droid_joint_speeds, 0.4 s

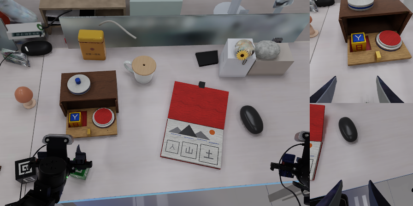R joints -38 55 51 -49 -18 -22, 233 -430 170, 63 -14 -77, -21 -98 0, 39. L joints -23 71 23 16 -19 -11, 328 209 79, 85 -5 -52, -7 -100 -1, 61. Camera 30 15 865, 49 -9 -86, -7 -100 7

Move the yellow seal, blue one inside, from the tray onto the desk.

[0.00, 0.00, 0.00, 0.00, 0.00, 0.00, 0.54, 0.06, 0.55, 0.35, 0.18, -0.06, -0.03, 0.31]
